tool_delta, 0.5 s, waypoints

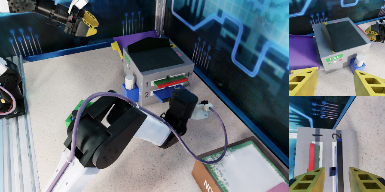R 150 575 629, 21 23 95, 10 96 -26, 29. L -161 397 784, 91 42 3, 4 0 -100, 45. Camera 658, 2 67 74, 100 -3 0

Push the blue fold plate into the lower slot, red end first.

R506503488500499499473 L500500500500500500501
